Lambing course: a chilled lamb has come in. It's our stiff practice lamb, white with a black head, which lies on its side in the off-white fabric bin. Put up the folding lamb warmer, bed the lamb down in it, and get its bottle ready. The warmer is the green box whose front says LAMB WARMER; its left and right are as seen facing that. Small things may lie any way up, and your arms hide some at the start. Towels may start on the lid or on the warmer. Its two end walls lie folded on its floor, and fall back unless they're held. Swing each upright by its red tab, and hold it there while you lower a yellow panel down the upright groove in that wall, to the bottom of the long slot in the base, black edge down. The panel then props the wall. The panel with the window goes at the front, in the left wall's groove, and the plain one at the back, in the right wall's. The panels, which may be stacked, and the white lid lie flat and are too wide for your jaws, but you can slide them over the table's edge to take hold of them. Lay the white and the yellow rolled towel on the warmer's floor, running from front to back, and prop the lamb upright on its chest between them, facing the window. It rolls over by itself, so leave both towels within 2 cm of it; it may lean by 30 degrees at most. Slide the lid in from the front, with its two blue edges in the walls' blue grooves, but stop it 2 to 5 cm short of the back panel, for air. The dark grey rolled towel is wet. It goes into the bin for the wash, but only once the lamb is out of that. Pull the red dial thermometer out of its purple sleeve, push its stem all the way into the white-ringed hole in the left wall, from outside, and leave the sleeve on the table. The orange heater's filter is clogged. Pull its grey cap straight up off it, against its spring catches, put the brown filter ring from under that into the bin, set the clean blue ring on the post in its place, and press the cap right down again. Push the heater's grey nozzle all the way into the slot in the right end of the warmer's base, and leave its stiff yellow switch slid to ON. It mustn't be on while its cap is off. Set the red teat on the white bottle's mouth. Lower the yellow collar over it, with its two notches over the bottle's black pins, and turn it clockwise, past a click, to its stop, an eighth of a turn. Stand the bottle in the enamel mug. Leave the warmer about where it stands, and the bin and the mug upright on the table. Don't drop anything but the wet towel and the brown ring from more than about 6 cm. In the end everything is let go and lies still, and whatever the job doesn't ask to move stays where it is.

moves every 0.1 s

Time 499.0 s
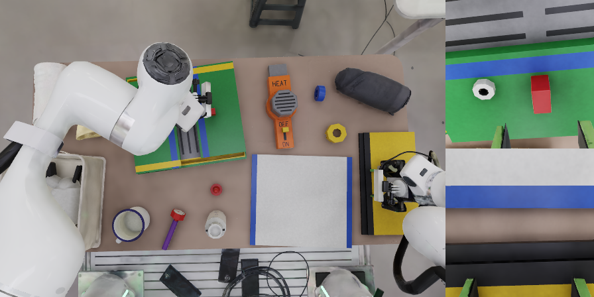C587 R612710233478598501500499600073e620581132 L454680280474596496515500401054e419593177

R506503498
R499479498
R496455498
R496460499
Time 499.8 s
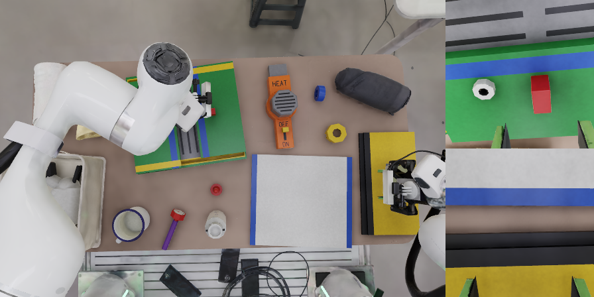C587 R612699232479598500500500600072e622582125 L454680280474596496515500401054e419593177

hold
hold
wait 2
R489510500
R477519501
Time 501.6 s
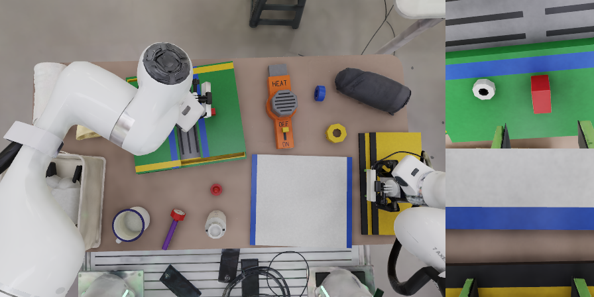C587 R609711232479598500500500600072e619581134 L454680280474596496515500401054e419593177

R512501500
R512501500
R513501500
R508501500
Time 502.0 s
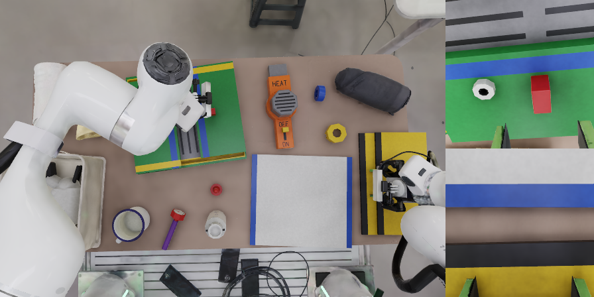C587 R613711232479598500500500600072e619581133 L454680280474596496515500401054e419593177

R504501500
R499477500
R497452500
R497459499
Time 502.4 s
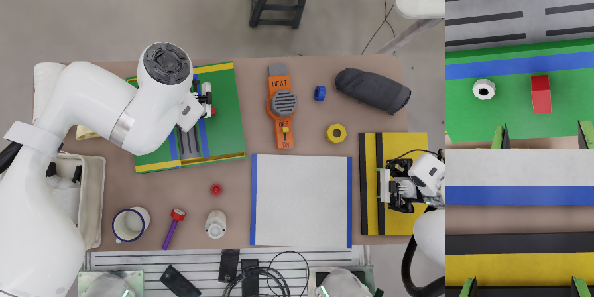C587 R612700233479598501500499600072e621581128 L454680280474596496515500401054e419593177

R500488497
R500510500
R498503503
R499497501
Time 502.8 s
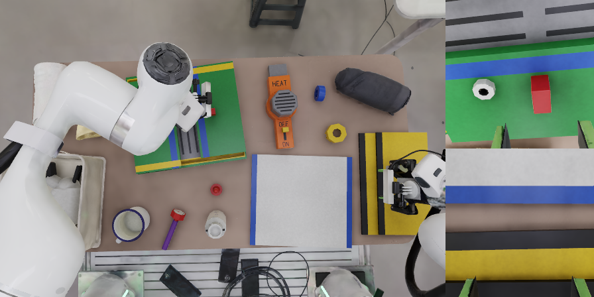C587 R612699233479598500500500600072e622582125 L454680280474596496515500401054e419593177

hold
hold
hold
hold
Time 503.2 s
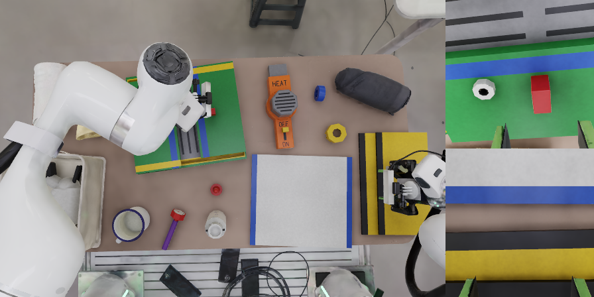C587 R612699232479598500500500600072e621582126 L454680280474596496515500401054e419593177

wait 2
R510496509496505505500
R520491517492510510500
R527487524490512513500
R523488523491511513500
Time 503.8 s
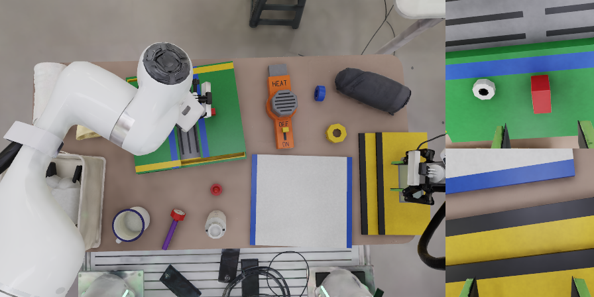C587 R620696239465594495514511598072e619581138 L454680280474596496515500401054e419593177

R522490521492511513500
R524489521492512513500
R523487523491511513500
R522488523491511513500
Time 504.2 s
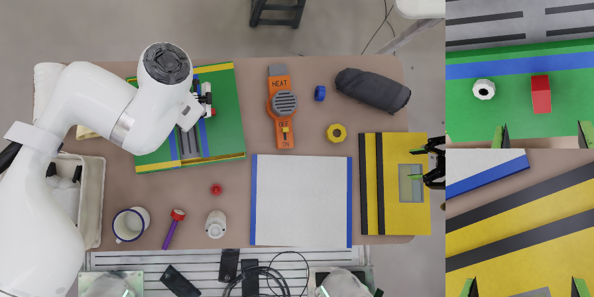C587 R629692248448585492528527592072e611583160 L454680280474596496515500401054e419593177

R523489522491511513500
R524488521492512513500
R524487519492512514500
R522488519491512514500
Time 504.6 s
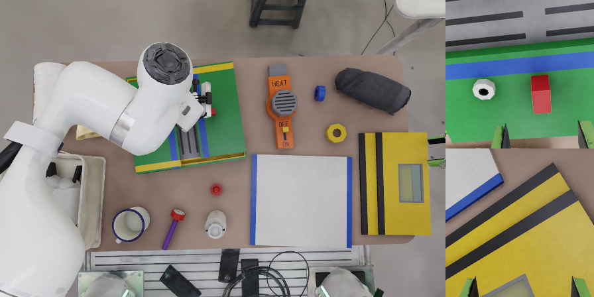C587 R639688256431572493538544582072e609593182 L454680280474596496515500401054e419593177

R520492515491511513500
R519493513491511513500
R517494508492512513500
R518495505492512513500
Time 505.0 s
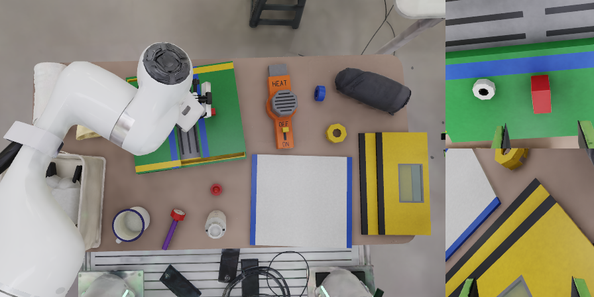C587 R647686260418558498542561568072e618604193 L454680280474596496515500401054e419593177

R515499501491512513495
R513500499491512513495
R512503494492512513494
R512504490492512513500
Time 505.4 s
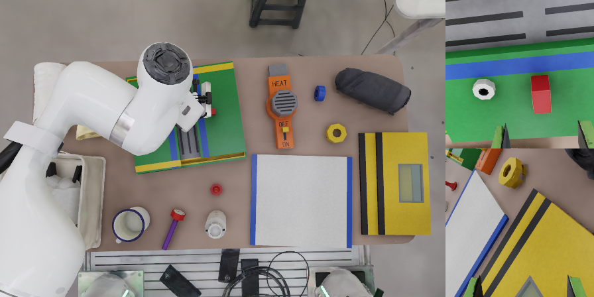C587 R653687259410543508540576551066e627610195 L454680280474596496515500401054e419593177

R510506486491512513500
R508509484491512513500
R506511480492512514495
R505511477492513514495
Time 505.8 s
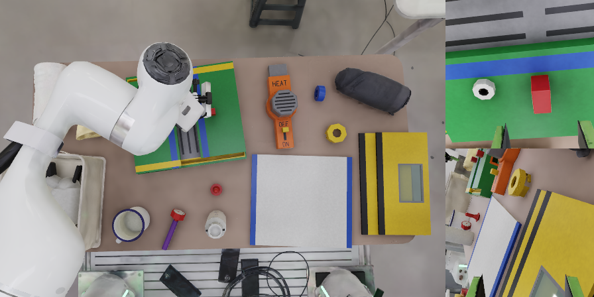C587 R657692251406527520533588534062e634613195 L454680280474596496515500401054e419593177

R505513474492513513494
R504513473492512512500
R503514473492512513500
R504515473492512514500
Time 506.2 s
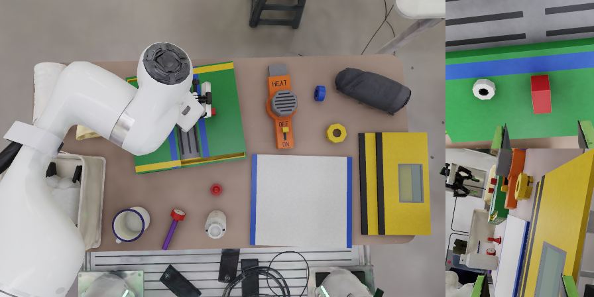C587 R660699240407514535521596517058e639614193 L454680280474596496515500401054e419593177

R502508485496507508500
R502505488496506506495
R500505488495506507495
R502509482495508509500
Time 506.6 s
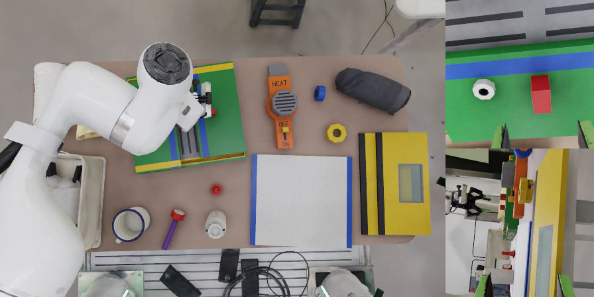C587 R661702233411507544512599508053e642616192 L454680280474596496515500401054e419593177

R503505488498505506500
R501502495498503504500
R499502495497503504500
R501504491497504504500
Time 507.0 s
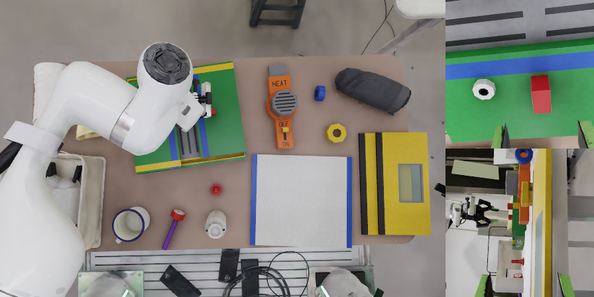C587 R662705229413503550506600504053e645617191 L454680280474596496515500401054e419593177

R502503491498503504500
R501501495499502503500
R499502495499502503500
R500502494498503503500
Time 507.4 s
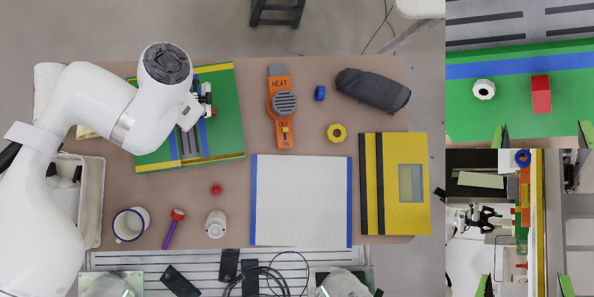C587 R662706227415502553502600501053e646618191 L454680280474596496515500401054e419593177

R501501494498503504500
R501500498
hold
R499498501
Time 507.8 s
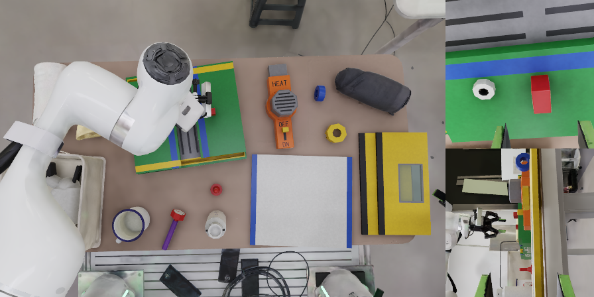C587 R663707226416500555500600500053e647619190 L454680280474596496515500401054e419593177

R499498501
hold
hold
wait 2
R490506505
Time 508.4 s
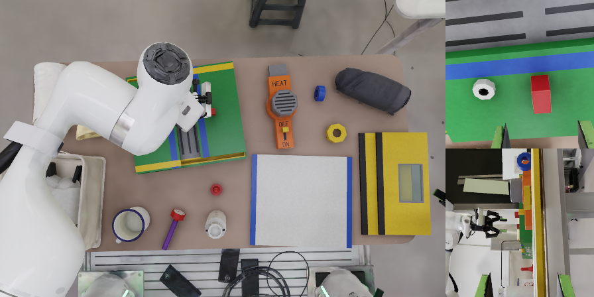C587 R662707226416500554499600500053e646619190 L454680280474596496515500401054e419593177

R480513511
R474512515
R476505515
R481499514
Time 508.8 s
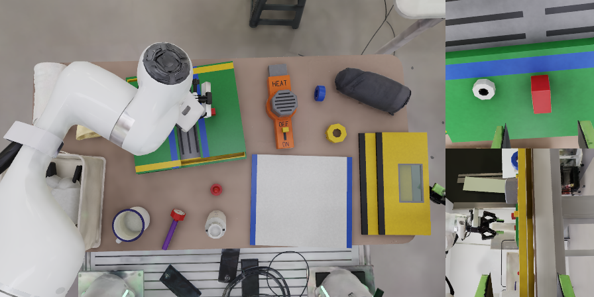C587 R653710231416499554499600500053e643617192 L454680280474596496515500401054e419593177

R481500513
R487501508500500499460
R495501503500500499460
R502500499500501500460
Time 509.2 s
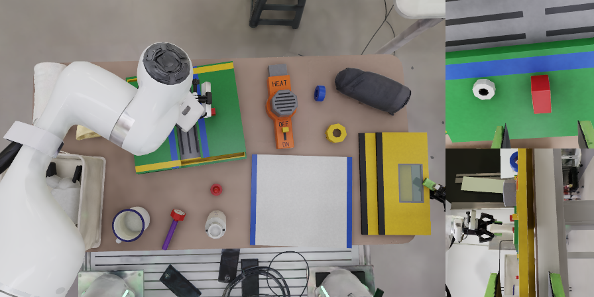C587 R649710234416500554500600500036e640615193 L454680280474596496515500401054e419593177

R502500499500501500460
R500500500500500500469
R499501501500500500479
R500501500500500500488
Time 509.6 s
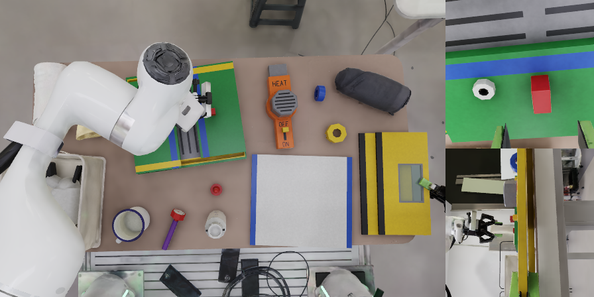C587 R649710234416500554500600500008e640614192 L454680280474596496515500401054e419593177

R500501499500500500493
R501500500500500500493
R501500500500500500493
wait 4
R500483500
R500465500
R499451499
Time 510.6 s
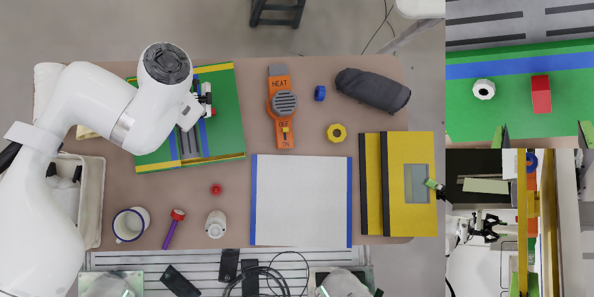C587 R649701234416500554500600500008e638610189 L454680280474596496515500401054e419593177

R498453499
R497477499
R496494500
R497502500
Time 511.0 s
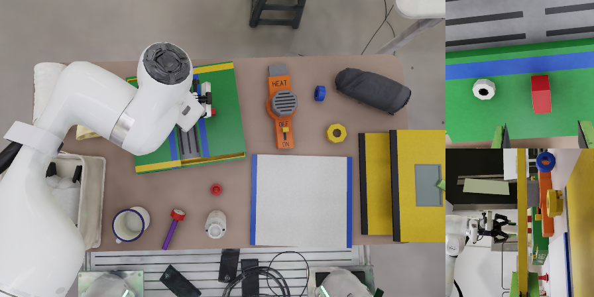C587 R649693234416501554500600499008e635602183 L454680280474596496515500401054e419593177

R498499501
R499496501
R499497500
hold
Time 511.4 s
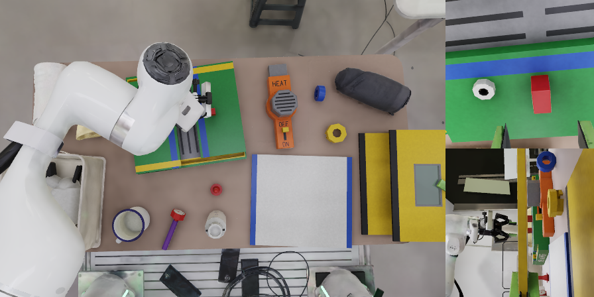C587 R649693234416500554500600500008e635602183 L454680280474596496515500401054e419593178

hold
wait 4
R486495502503497498493 L498507500500500502500
R471490503506494495493 L497515499499500505500
R461488504508492493493 L497521500499500507500
